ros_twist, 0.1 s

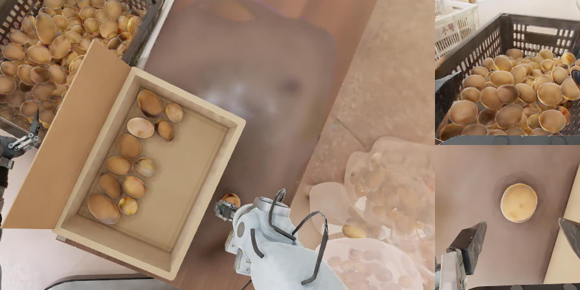R 296 -310 93, 2 1 -100, 26 96 2, 75. L 543 207 103, 95 -16 -27, -16 -99 0, 101. Camera 437 -155 1000, 2 -12 -99, 0 -99 12

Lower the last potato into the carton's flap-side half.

right_twist: {linear: {x: 0.000, y: 0.000, z: -0.040}, angular: {x: -0.03, y: 0.04, z: -0.06}}
right_gripper: {position: 0.076}
left_twist: {linear: {x: 0.000, y: 0.000, z: 0.000}, angular: {x: 0.00, y: 0.00, z: 0.00}}
left_gripper: {position: 0.101}
